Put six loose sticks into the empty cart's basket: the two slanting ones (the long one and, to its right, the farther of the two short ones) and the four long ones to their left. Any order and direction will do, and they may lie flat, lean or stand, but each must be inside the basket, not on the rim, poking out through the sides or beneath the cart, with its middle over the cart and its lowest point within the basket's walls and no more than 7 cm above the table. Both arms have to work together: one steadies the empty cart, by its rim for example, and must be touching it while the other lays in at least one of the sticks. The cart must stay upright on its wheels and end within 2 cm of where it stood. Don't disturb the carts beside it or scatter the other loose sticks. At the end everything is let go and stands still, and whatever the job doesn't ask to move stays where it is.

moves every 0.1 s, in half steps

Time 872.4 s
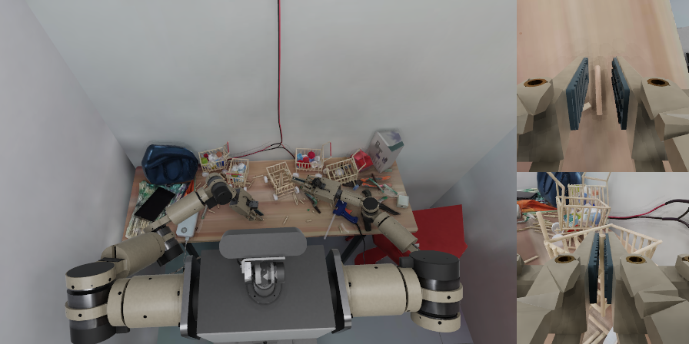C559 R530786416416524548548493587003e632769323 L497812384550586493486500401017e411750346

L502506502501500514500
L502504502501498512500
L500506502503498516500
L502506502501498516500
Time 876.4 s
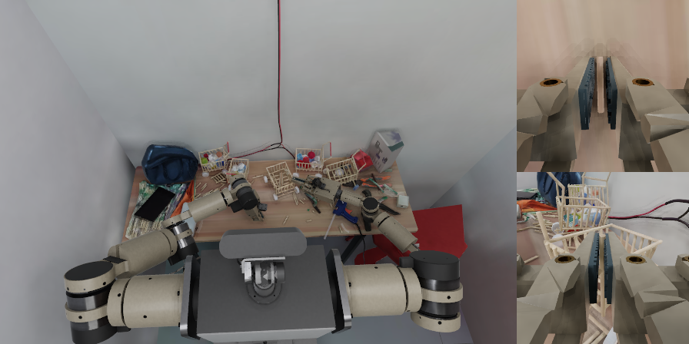C559 R530786416416524548548493587003e632769323 L497816384525597498489500401007e427740346

L500500500500500500495
L498498500500500500495
hold
hold
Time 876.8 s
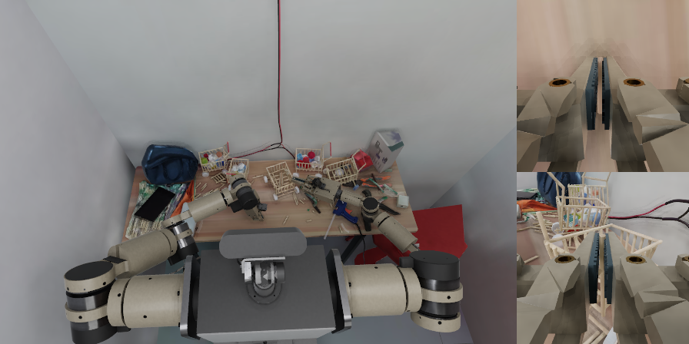C559 R530786416416524548548493587003e632769323 L497816384525597498489500401003e426741346

hold
L500498500497500484507
L498494500495500468500
L494498500496500464500
L494498500496500464500
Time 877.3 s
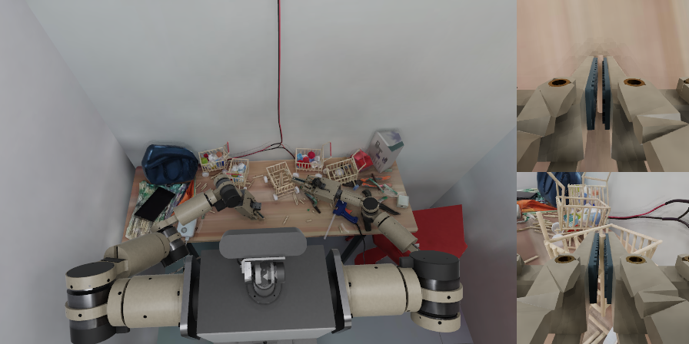C559 R530786416416524548548493587003e632769323 L497815384546589495489500401003e414751344

L492500500496498466500
L492500500496498466500
L492502500496500464500
L492502500498500464500
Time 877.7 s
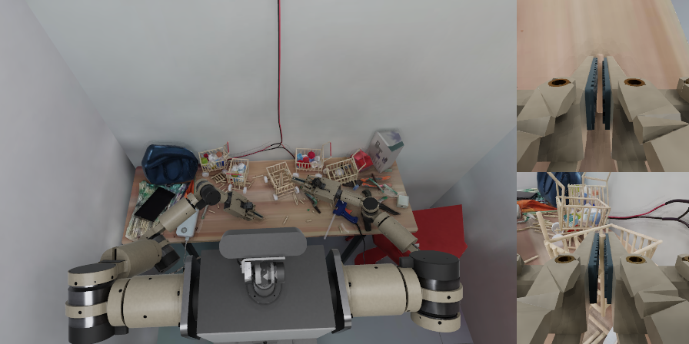C559 R530786416416524548548493587003e632769323 L496814384569572493489500401003e404759340

L494494500499500482500
L496488500
L500470496
L501460488
